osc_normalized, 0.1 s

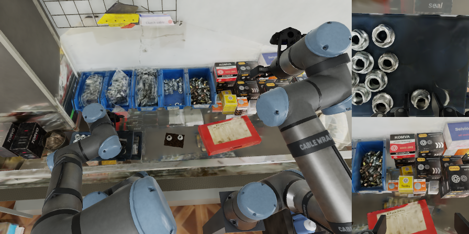R 371 -343 410, 47 -1 -88, -3 -100 0, 87. L 289 268 60, 0 -1 -100, 0 -100 1, 32. Camera -133 5 964, 54 -3 -84, -6 -100 -1

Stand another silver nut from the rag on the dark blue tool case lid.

[0.000, 0.000, 0.000, 0.000, 0.000, 0.000, -0.99, 0.000, -0.005, 0.058, 0.000, 0.000, 0.000, 0.25]
